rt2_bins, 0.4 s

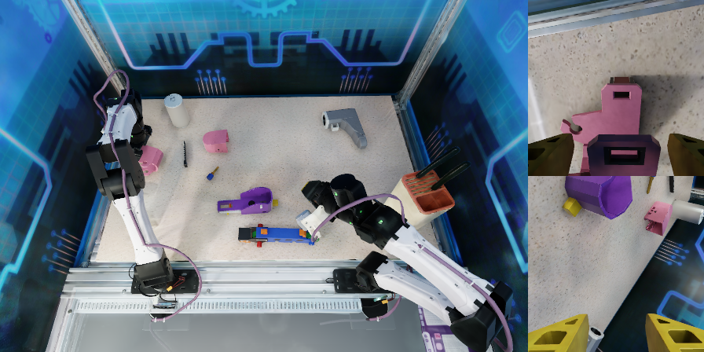R 208 -126 190, 60 52 -60, 28 57 77, 35. L 444 452 84, 5 28 -96, 99 -16 1, 61. Camera -164 -8 951, 49 1 -87, 0 -100 -2

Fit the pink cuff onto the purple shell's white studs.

0 128 128 128 128 128 128 155 127 128 129 128 129 128 98
